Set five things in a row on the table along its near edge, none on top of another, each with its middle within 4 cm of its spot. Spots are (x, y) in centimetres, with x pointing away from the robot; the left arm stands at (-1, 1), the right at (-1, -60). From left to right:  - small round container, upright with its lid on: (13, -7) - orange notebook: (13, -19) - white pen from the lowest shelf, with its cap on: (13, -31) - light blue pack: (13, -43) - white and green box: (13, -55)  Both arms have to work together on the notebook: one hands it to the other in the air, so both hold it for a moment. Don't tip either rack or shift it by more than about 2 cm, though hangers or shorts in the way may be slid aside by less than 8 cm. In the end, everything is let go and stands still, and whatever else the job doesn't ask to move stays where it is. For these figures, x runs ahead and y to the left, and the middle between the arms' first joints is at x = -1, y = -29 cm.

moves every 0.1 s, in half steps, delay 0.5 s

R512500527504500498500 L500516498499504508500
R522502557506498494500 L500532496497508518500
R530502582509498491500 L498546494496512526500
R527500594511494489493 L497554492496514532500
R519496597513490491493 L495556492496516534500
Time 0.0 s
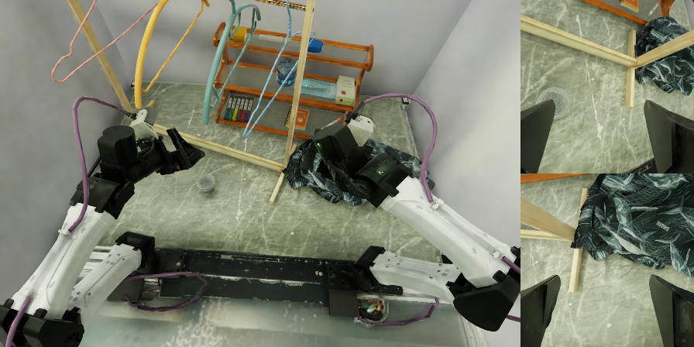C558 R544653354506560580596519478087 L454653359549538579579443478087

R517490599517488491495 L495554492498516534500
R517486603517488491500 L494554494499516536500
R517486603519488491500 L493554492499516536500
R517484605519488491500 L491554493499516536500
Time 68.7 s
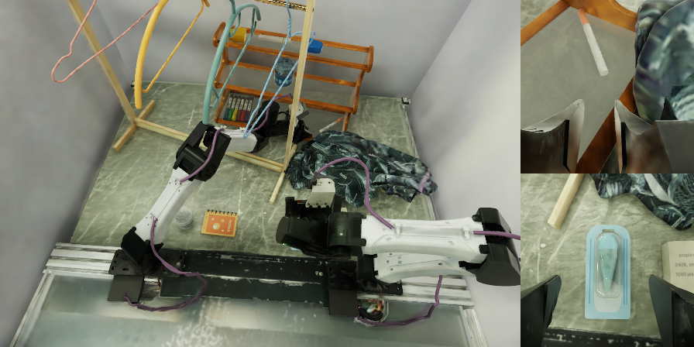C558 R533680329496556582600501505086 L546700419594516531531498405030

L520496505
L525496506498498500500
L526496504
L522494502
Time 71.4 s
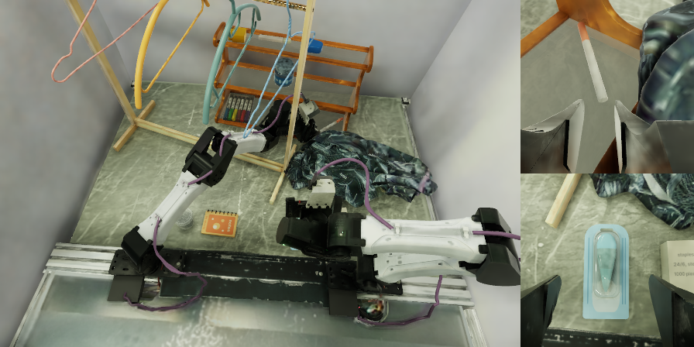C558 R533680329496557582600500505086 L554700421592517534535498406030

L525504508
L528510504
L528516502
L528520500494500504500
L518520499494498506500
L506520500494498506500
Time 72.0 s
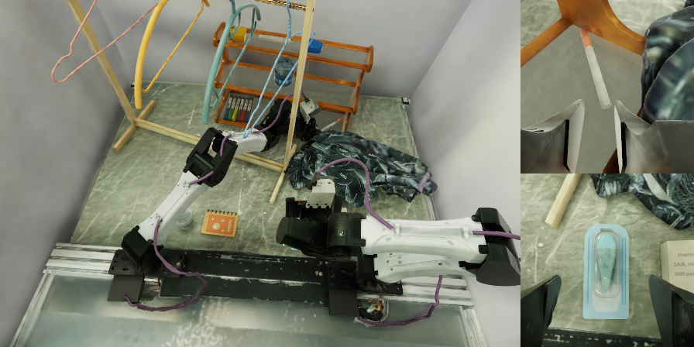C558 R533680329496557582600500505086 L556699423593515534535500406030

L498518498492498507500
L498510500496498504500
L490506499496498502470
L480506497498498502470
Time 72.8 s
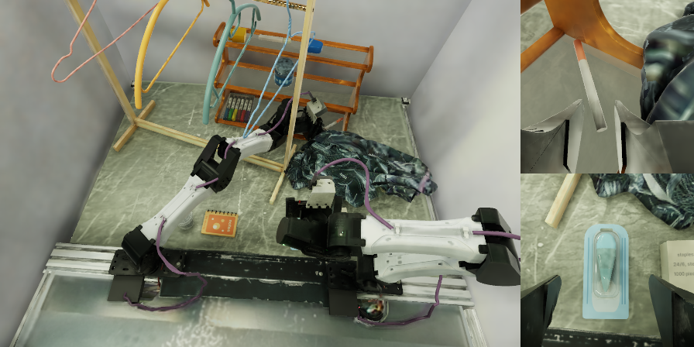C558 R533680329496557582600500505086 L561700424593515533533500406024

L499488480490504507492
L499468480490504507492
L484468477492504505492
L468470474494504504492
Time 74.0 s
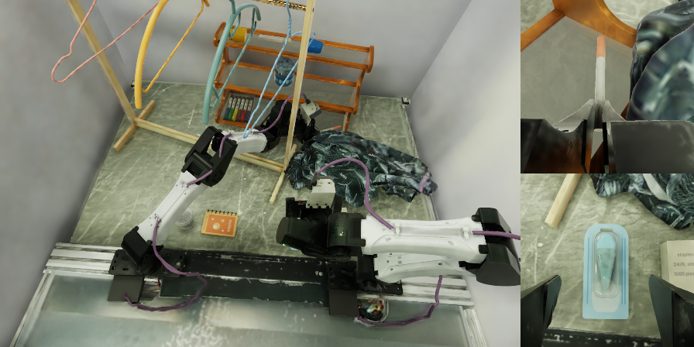C558 R533680329496557582600500505086 L554700419592519534535498406009

L484422505510502493492
L491432509510502493492
L490448507508500495492
L490454507508500495492
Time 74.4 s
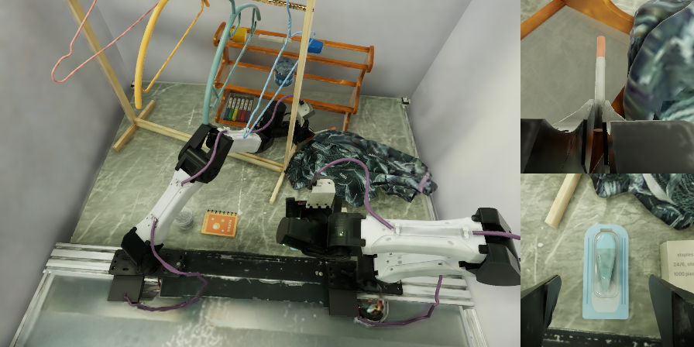C558 R533680329496557582600500505086 L549700417592520533535496406009

L490452507508500495492
L491452509508500495492
L493458509508500495492
L496476504506502498492
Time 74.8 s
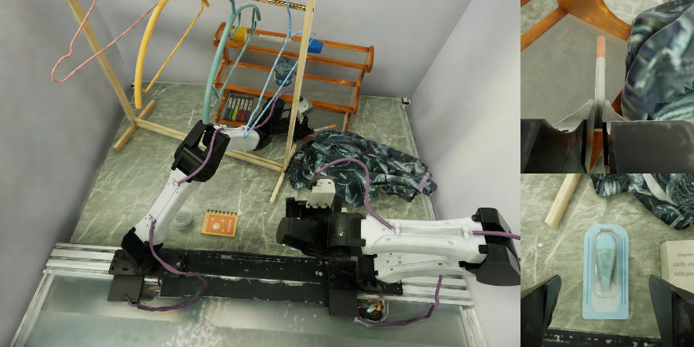C558 R533680329496556582600500505086 L548696417592520533534496406009

hold
L504512496
L502514498
L502514498
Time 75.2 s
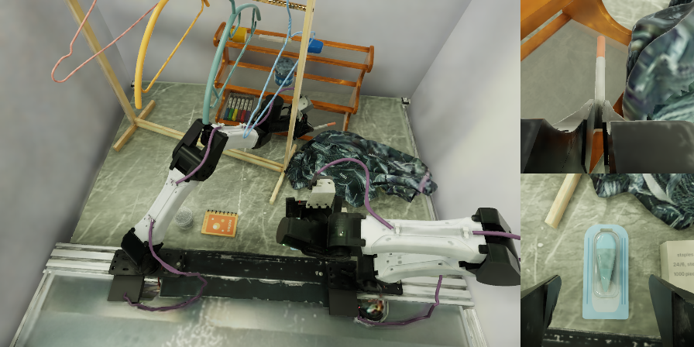C558 R533680329496556582600500505086 L547691418592518534535497406009

L502514498
L502514498
L502512498
L502512498
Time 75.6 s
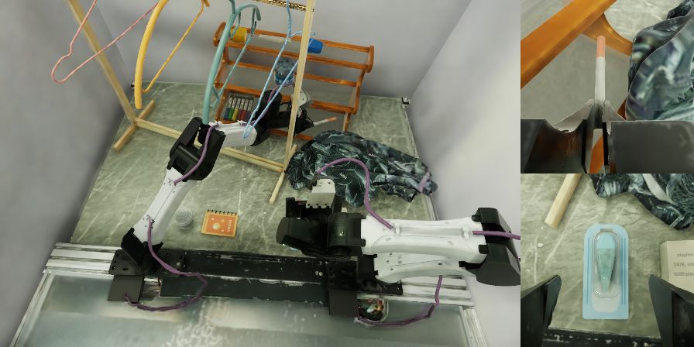C558 R533680329496556582600500505086 L547688418593516533534499406009

L502512498
L502512498
L476498496
L449482492
L427464489
L436426503506498494492
L436392503513498489492
L437392488515500489492
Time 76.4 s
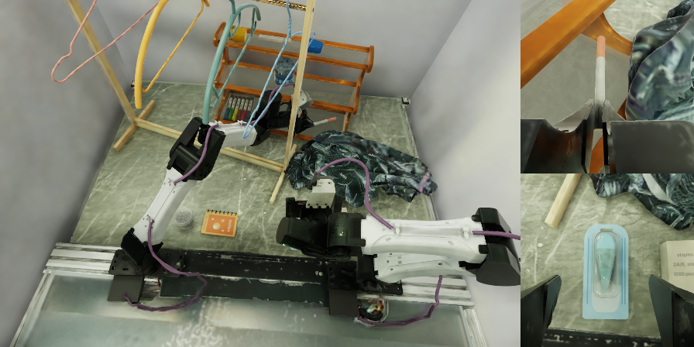C558 R533680329496556582600500505086 L546688418593516533534499406009

L427414467512502493492
L444430476510502495492
L444440474510502495492
L442448468510500495492
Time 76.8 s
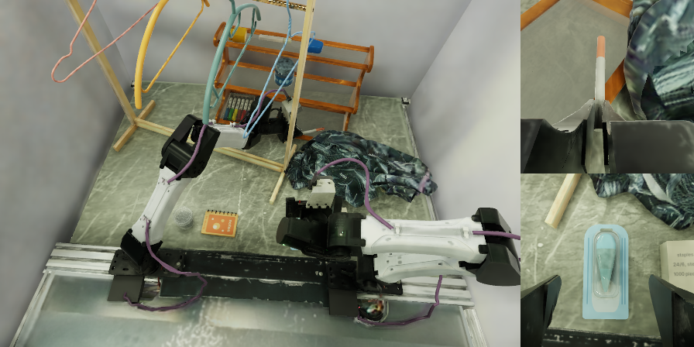C558 R533680329496556582600500505086 L537694415592523533535494406009

L430460451508502497492
L445456464508500497492
L448448468512500495492
L445450464512500495492
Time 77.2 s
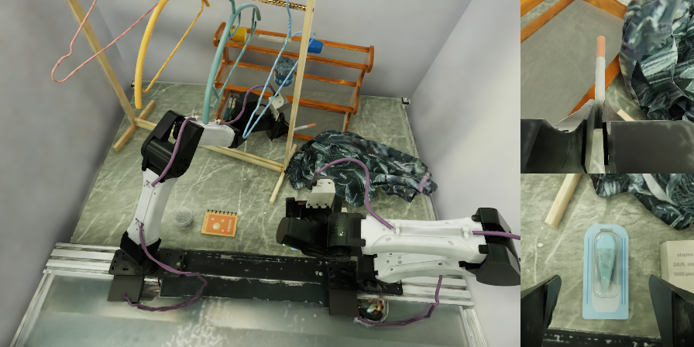C558 R533680329496556582600500505086 L527686411592522533535495406009

L432462451508502497492
L445462466508502497492
L446460468510502497492
L445464462510502499492
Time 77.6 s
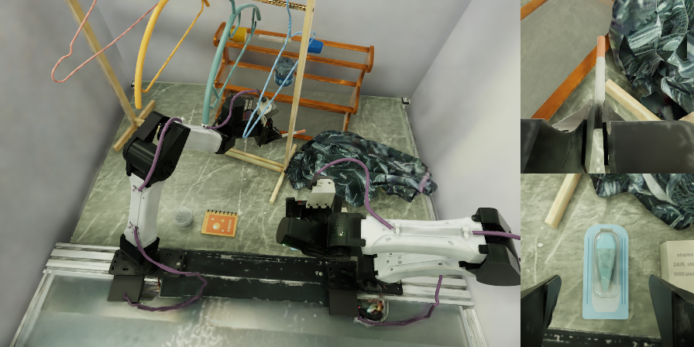C558 R533680329496556582600500505086 L517685403592524533535494406009

L432474447
L447472460506502500492
L447474462
L445484456502500502492
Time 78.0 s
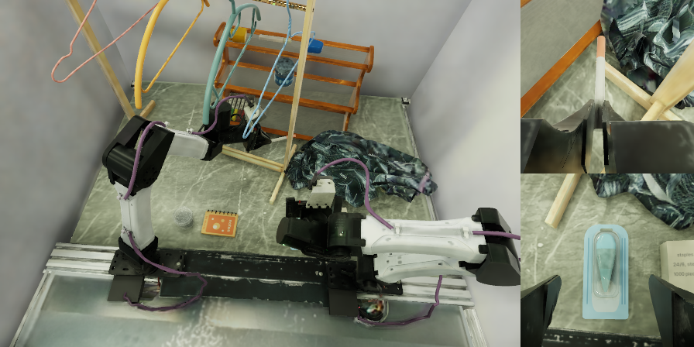C558 R533680329496556582600500505086 L508683396591524533535495406009

L434496441
L447490456
L456490449500500504492
L460500439496496506492
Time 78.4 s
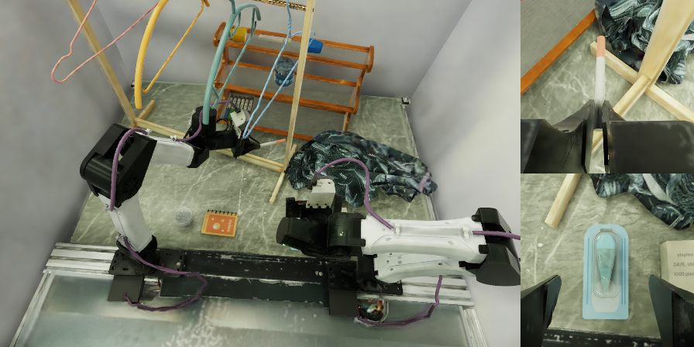C558 R533680329496556582600500505086 L499681389591524533535497406009

L454512419493494511492
L462508439493492509492
L474510444493488511492
L482520437491482513492
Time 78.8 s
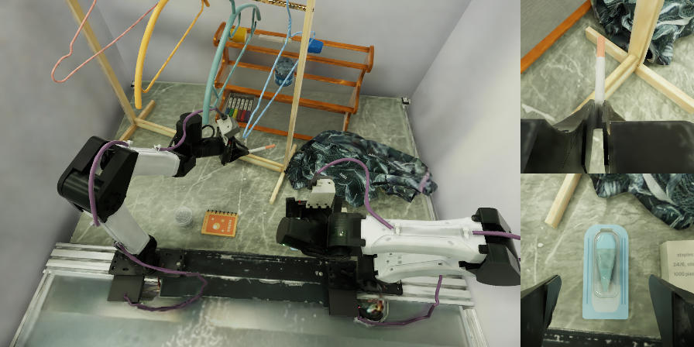C558 R533680329496556582600500505086 L490679381591524535536499407009

L482530419487478517492
L487524435489480515492
L490520445487476513492
L494530444483472515492
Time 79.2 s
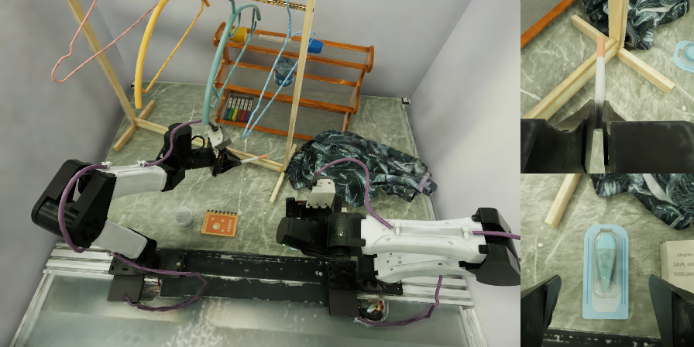C558 R533680329496556582600500505086 L485678370590526535536500407009

L497540426479470518492
L494532440481474515492
L497532452483472515492
L501540456483470517492
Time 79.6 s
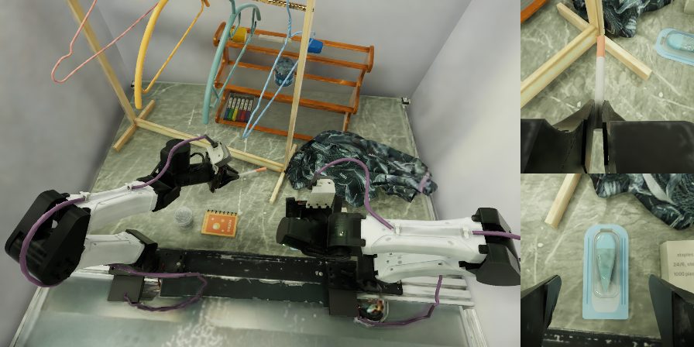C558 R533680329496556582600500505086 L484678358587529539540503408009

L512546439481474519492
L507536453485476515492
L508530465489474515492
L514526469491474513492
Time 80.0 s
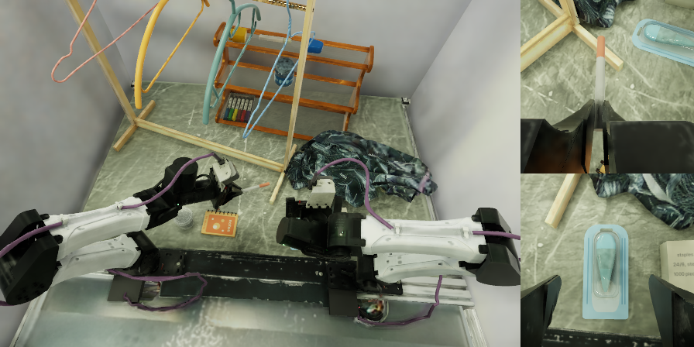C558 R533680329496556582600500505086 L487680346584535541543502410009

L531528454491478513492
L528514468493480509492
L523520490496476502492
L520530503498476498492
